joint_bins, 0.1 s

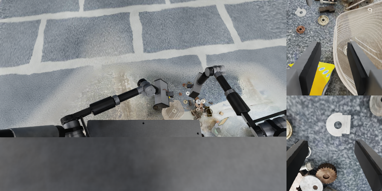R joints 123 -74 -119 -50 29 77 -56, 534 -354 48, -1 0 -100, 91 -41 -1, 44. L joints -104 -108 151 -58 -28 47 40, 446 -185 154, 0 -65 -76, -100 -1 1, 24. Torso joints 73. Base. Camera 146 0 984, 36 0 -93, 0 -100 0

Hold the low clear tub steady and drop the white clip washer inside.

128 128 128 128 128 128 128 135 128 128 128 129 128 127 129 76 128 128 128 128
